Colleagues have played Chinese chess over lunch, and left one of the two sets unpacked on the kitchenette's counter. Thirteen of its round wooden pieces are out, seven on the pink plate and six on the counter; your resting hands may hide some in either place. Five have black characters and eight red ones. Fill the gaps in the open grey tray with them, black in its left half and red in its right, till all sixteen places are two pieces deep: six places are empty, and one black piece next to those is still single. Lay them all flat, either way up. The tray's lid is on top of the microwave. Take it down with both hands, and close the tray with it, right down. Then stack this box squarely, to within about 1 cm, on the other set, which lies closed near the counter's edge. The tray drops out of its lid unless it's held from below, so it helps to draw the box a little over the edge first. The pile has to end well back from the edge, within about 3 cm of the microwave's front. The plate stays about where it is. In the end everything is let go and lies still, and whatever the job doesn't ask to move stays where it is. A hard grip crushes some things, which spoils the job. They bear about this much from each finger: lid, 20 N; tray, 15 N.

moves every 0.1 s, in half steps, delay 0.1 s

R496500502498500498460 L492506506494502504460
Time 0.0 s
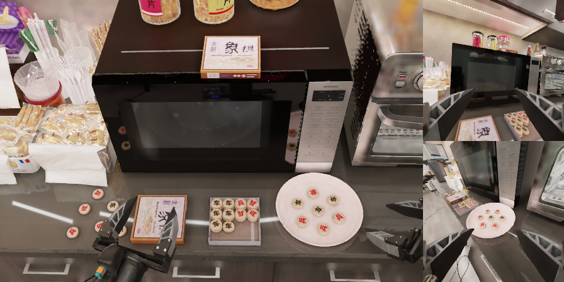C549 R572691360435545561572511569078e619649243 L465670361535483592593492463078e431691222

R490502506496500496460 L483512513488504509460
R477504515494500490474 L463518528477510519474
R467506520489498484493 L448528539465516528493
R451504528487498481500 L434528549462518534500
R442504535485498477500 L430536553458518536500
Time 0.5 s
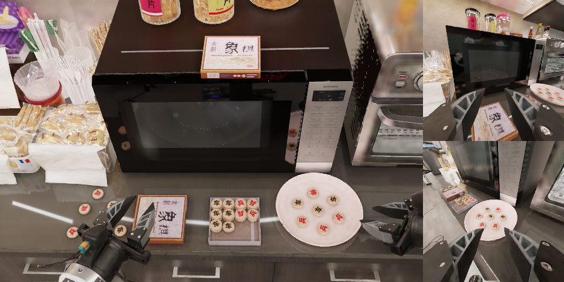C549 R568692364440556557573510567039e618651249 L457676367544510589590498456039e419689232

R430504539483496475500 L427538556458518536500
R428502543481496475500 L425540556456518536500
R428504543481498477500 L427544556454518536500
R428504543481498477500 L425542558456516536500
R428510541481496475500e488372617 L421546556454516536500e452370626
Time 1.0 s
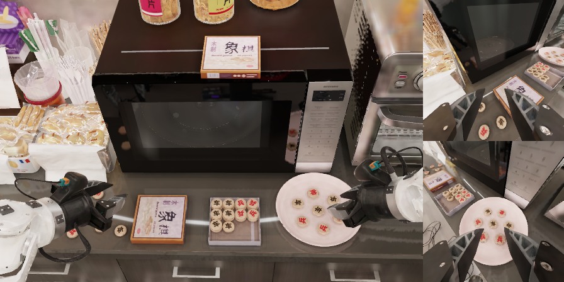C549 R552694373454577545574505567039e611657271 L441687380548558566579505439039e394671263

R446520541476500465500e472336625 L417544556454516536500e490386633
R462532538476502465500e453358614 L418546552452516538500e527410637
R470540535480502465500e441386601 L424546552452516538500e559420643
R491538526491502476500e455432562 L450546538471508523500e546458590
R497532512498500490500 L467548522492498506500
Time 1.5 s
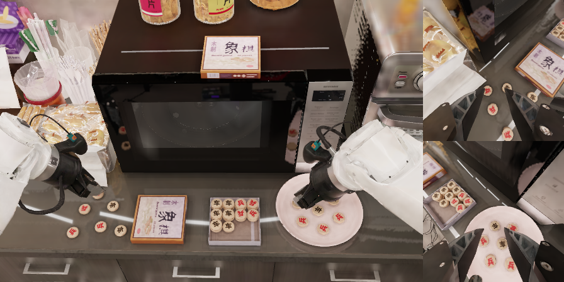C549 R539699381469590532574501567039e604634294 L425698392533589530566501425039e395648293

R504528502 L484546503
R500522500 L500528500
R502518500e496480504 L502512502
R502514502e494472506 L500512500
R506506502 L502506500
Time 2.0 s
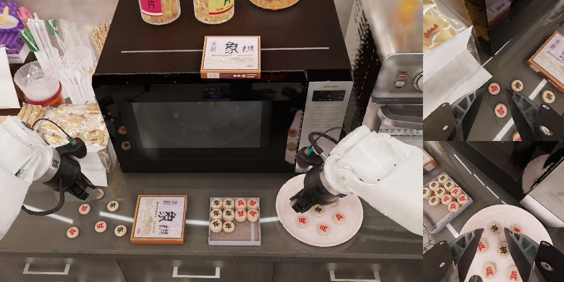C549 R538705382471590531574501567039e601631297 L422706394531591529567501426039e398649296

R504504500
hold
hold
R500508502
R498514502
R498520500
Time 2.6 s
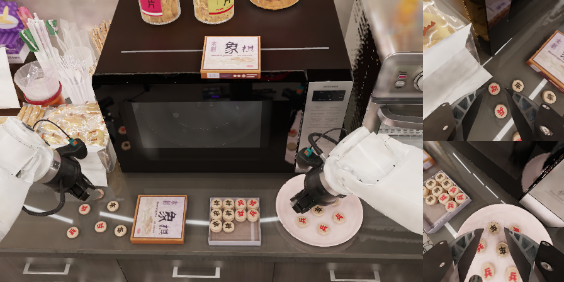C549 R539706382472591531574500567039e601629297 L422706394531590529567501426039e398649296

R500518500e492486506
R502514500e492478506
R506510502
R504506502500500500482
R500502502500500500482
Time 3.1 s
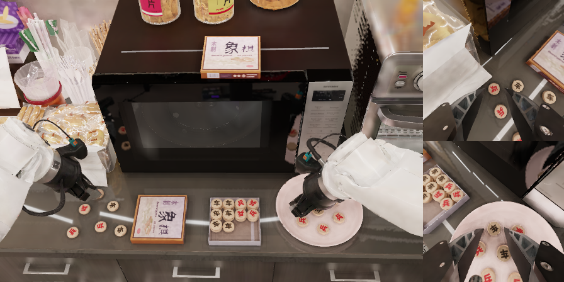C549 R539710382472591531574500567035e600627298 L422707394531590529567500426039e398649296

R500502500500500500490
Re496488502
R502492500e496480502
R502482498
R496458498500500500507
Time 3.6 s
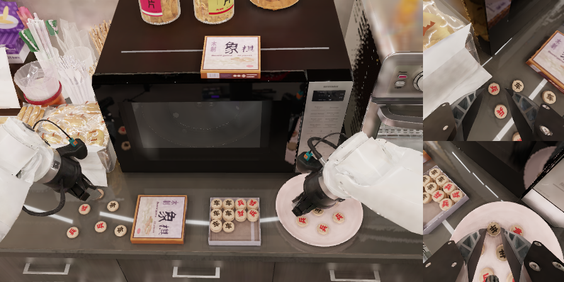C549 R539709382472591531574500567024e599625298 L422707394531590529567500426039e398649296

R492440496
R447450486
R405472472e473476521
R372492456e458478534
R374498456
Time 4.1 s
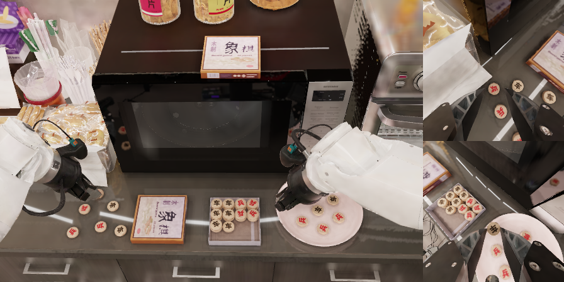C549 R530700379472591532575501566024e598621299 L422707394531590529567500426039e398649296

R378502456
R380500458
R412510468
R441520479e459490522
R476524491e475488511
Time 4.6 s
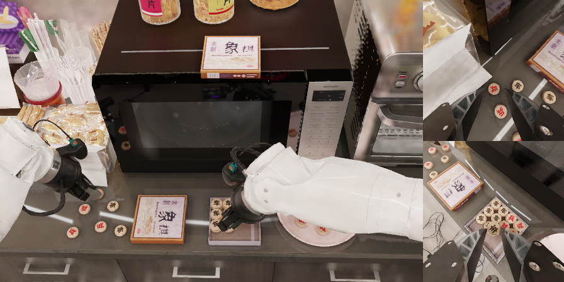C549 R501701369471590532574500567024e585619308 L422707394531590529567500426039e398649296

R494520496
R502516502
R502512502
R502508500
R502504500e496490500
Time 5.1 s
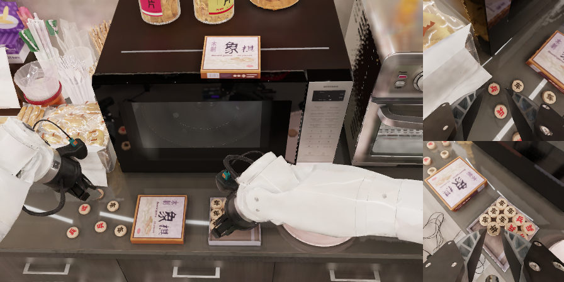C549 R499705369472591531574500567024e582619310 L422707394531590529567500426039e398649296

Re496490500
hold
hold
hold
R500502500
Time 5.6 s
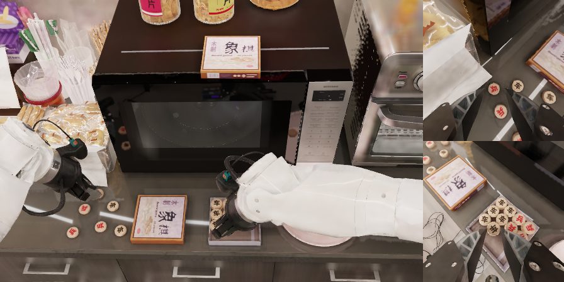C549 R499705369472591531574500567024e582618310 L422707394531590529567500426039e398649296

R502504498
R502506498 L498510500
R502508498 L498520502
R502508498 L498524500
R502508498e494490500 L498520500
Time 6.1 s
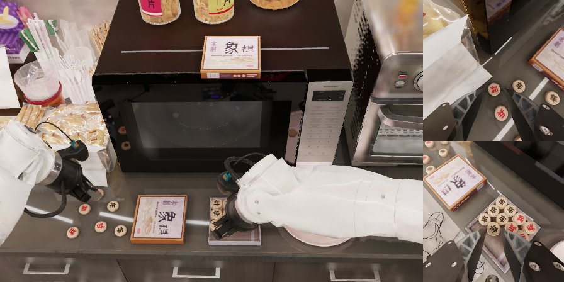C549 R499706369472591532574500567024e581618310 L422709394531590529567500426039e398650296

R498508502e490488502 L498514500
R496506502 L498510500
R498502504 L498506500500500500482
L498502500500500500482
R500500502500498500514 L498500500500500500490
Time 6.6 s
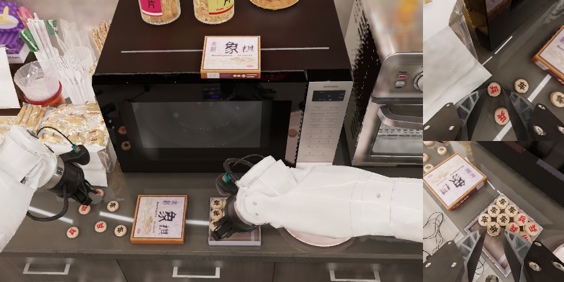C549 R498707369471591531574500567025e580617310 L422712394531591529567500426028e398651296

R500500500
R502492502500500498496 L498490500
R502480500500500498491 L498480500
R504468502 L498454500500500500507
R506460502 L500434498
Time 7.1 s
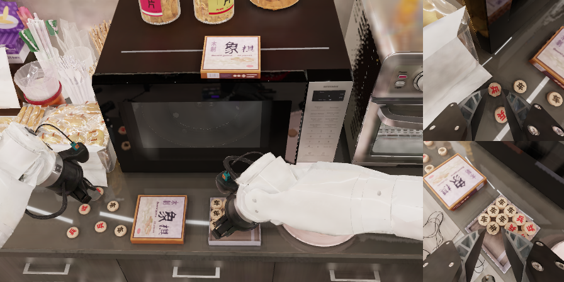C549 R499705369472591531574500567028e581616310 L422709394532590529567500426024e398650296

R532468506500512502510 L549444488
R557480509500526502510e531482479 L597470471
R579492512500532500506e541488474 L632490458e490488490
R587498512500532500500 L632494460e480418503
R591500514500534500500 L630500456
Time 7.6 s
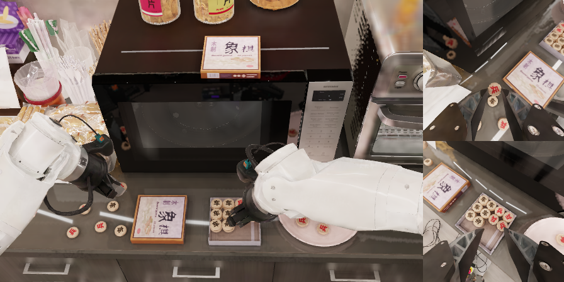C549 R511700371478591535585500553037e587612305 L442699389533590529567499426024e396645296

R591500514500534500500 L634502452e507400526
R589500512500534500500 L649506441e524422537
R589500512500534500500 L657506438e538448544
R589500512500534500500e539518472 L657506438e550476552
R589500514500534500500e537522472 L649504443
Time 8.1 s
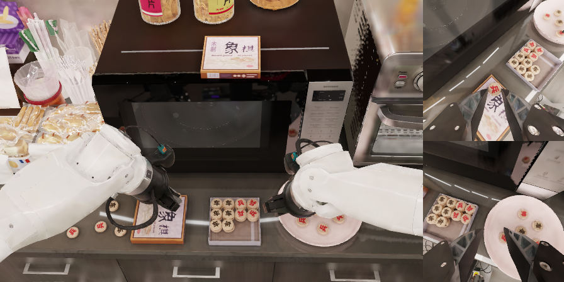C549 R531700374489591540596500528037e595612299 L471699381532590530568500427024e398630302

R573506511500530502500 L632502454
R561508511502528502500 L624502460
R538520506500516502500 L589514472
R522528503 L557526479e541480524
R510524502 L520528491e523472513
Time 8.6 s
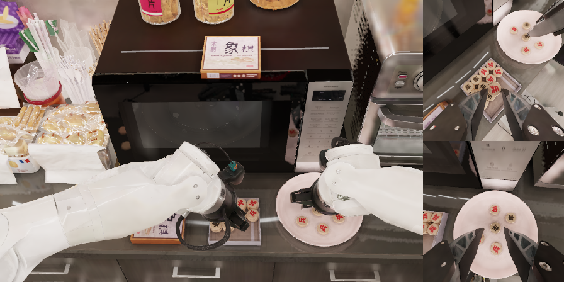C549 R548702377498591542600500504037e601616295 L505701370532590529567500426024e414631313

R504520502 L504518498
R502516502 L496514502
R502512500 L498514500
R500506500 L498510500e506482504
L498504500e506480504
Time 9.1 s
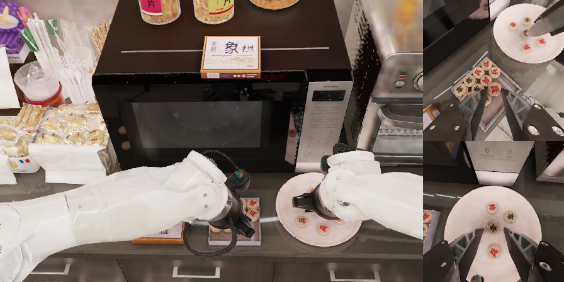C549 R550706377499591542600500503037e601618295 L506705369532590529567500426024e416628315

L498498500
hold
hold
hold
hold
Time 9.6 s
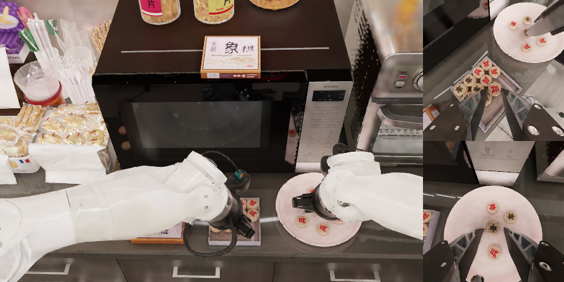C549 R549707377498591542600500504037e601618295 L506706369532590529567500426024e417626315

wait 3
L500502500
L498504498
R500506502 L498508496
R498512502 L500510498e508480504
R498514502 L500510500e510476504
R498514500 L502504502
R500510500 L500506502
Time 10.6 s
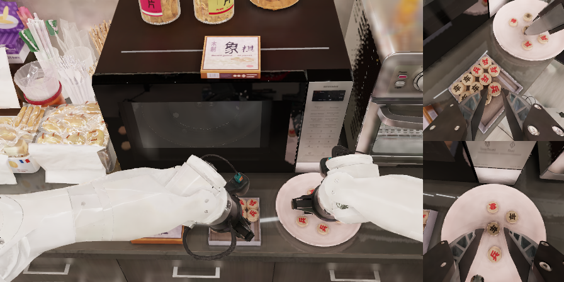C549 R549709377498591542600500504037e601619296 L506707368532590529567500426024e417623315

R500508500 L502506500
R500504500500500500484 L502506500
R498502500500500500484 Le510482504
R498500500500500500490 L502500500500498500514e510476504
hold
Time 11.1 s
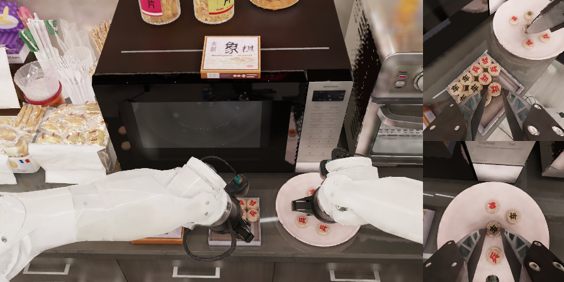C549 R549710377498591542600500504024e601619296 L506708368532590529567500426026e418622316

R500490500 L500490500
R500480500 L500482500500502500492
R500464500502500500507 L492460502500500500491
R498456500 L484444503500498500494
R476454493 L440460505502498500509e458464468
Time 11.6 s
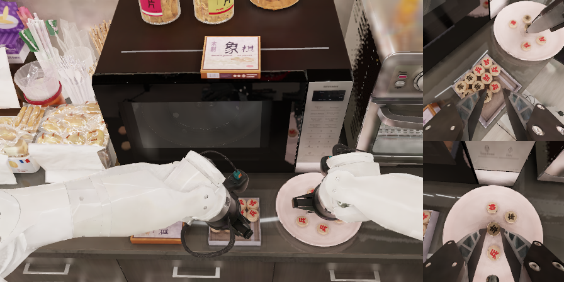C549 R550706377499591542600500504024e601618296 L505703368531591528567500426029e416619314

R453458488500502500500 L400484505500500500509e434476453
R423474480 L376502504498498500506
R409488476500502500500e464506534 L380500504
R402498471e458512540 L376500504
R400500469500500500500 L378498504
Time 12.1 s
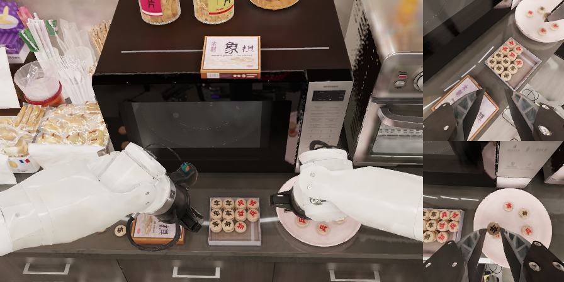C549 R535700373500591542600500500024e595615300 L478700370531591529567500426038e400616302

R400498469500500500500 L378498504
R400498469500500500500 L378498506
R404498470500502500500 L378498508
R404500470e436520537 L378496508
R415500474500502500500e441524531 L386502507
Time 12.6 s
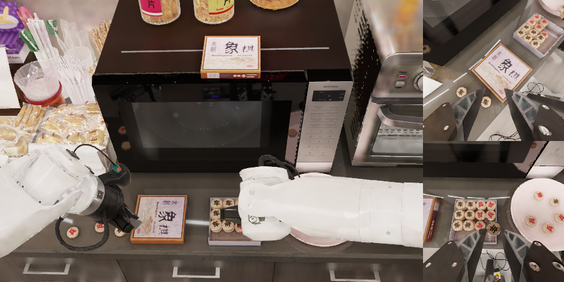C549 R512700366502591542600500497024e582617309 L446700371531591528567500426038e388618287

R423504478 L394508507
R447510484 L432524505
R467516490 L468536506
R488518497 L494532500
R498518498 L500520500
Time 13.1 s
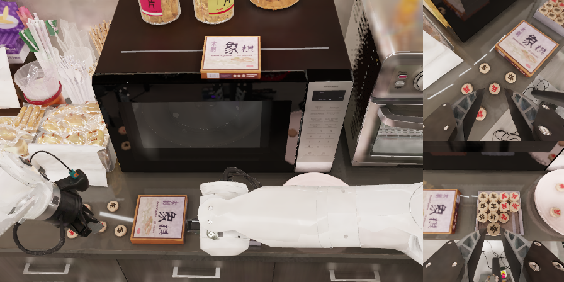C549 R498702362501591542600500496024e571621314 L427706372531591529568500426038e385620281

R502516500 L506510502
R500512500 L506510500
R498506500 L506504500
L506500500
L506498502
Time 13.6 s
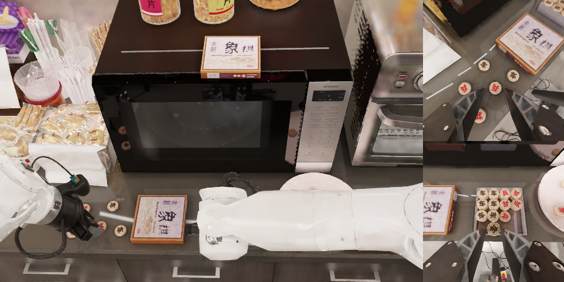C549 R498705362502591542600500496024e570622315 L427709372530591528568500426038e385621282

L506498502
L506498502
L504496502
hold
hold
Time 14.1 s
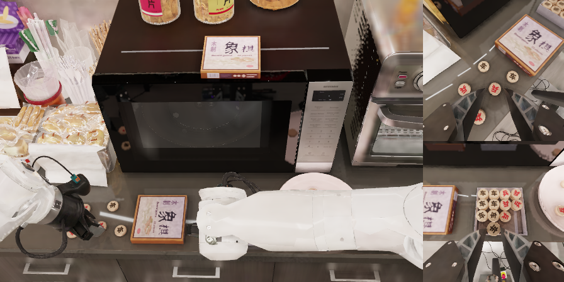C549 R498705362502591542600500496024e570622315 L427708372531591529568500426038e386621282

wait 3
R502504500
R502508502
R502514500 L498508500
R502514500 L498514498
R502516498 L496516498
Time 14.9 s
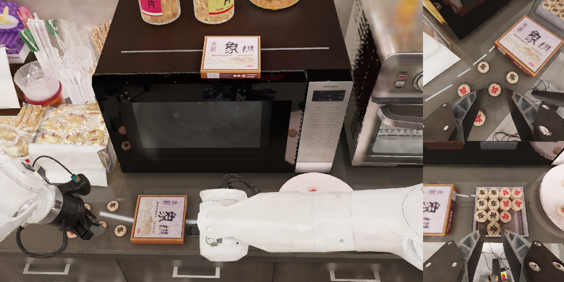C549 R498707362502591542600500496024e570623315 L428709372532590529567500426038e386621282

R500514500 L498514500
R500514500 L498512500
R500512500 L498510498
R502506498 L498506500500498500483
L500504500500498500483
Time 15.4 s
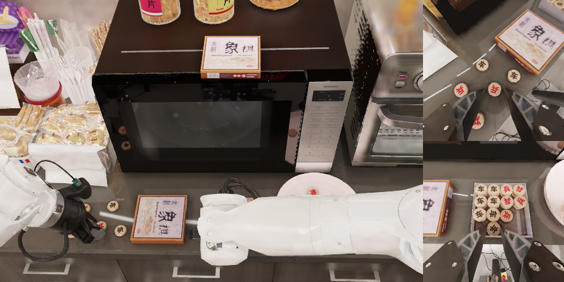C549 R499710362502591542600500496024e570624315 L427712372532590529567500426035e386621283

R500500500500500500514 L500502500500500500490
R500500500500500500509
R500490500 L500492498
R500480500 L498482500
R500460500 L500456500500500500506
